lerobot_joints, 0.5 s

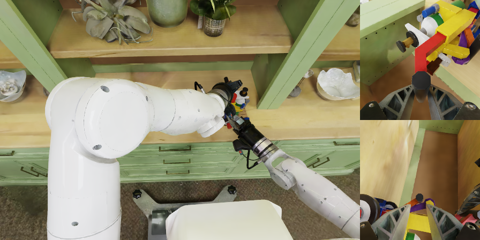R joints -99 -28 61 -104 -49 0 -21, 499 -176 112, 84 54 -7, -2 16 99, 25. L joints -38 -97 54 -97 -35 27 7, 573 -156 212, 73 -47 -49, -3 70 -71, 15. Camera 85 53 809, 50 -2 -87, -5 -100 0
{"right_j1.pos": -98.8, "right_j2.pos": -28.0, "right_j3.pos": 60.7, "right_j4.pos": -103.7, "right_j5.pos": -49.3, "right_j6.pos": -0.3, "right_j7.pos": -21.2, "right_grip.pos": 29, "left_j1.pos": -38.1, "left_j2.pos": -96.6, "left_j3.pos": 53.7, "left_j4.pos": -96.9, "left_j5.pos": -34.7, "left_j6.pos": 26.6, "left_j7.pos": 6.7, "left_grip.pos": 17}

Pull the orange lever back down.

{"right_j1.pos": -99.0, "right_j2.pos": -27.1, "right_j3.pos": 61.3, "right_j4.pos": -101.8, "right_j5.pos": -48.7, "right_j6.pos": -2.4, "right_j7.pos": -22.8, "right_grip.pos": 30, "left_j1.pos": -37.4, "left_j2.pos": -98.1, "left_j3.pos": 52.8, "left_j4.pos": -95.3, "left_j5.pos": -35.5, "left_j6.pos": 27.4, "left_j7.pos": 5.7, "left_grip.pos": 0}
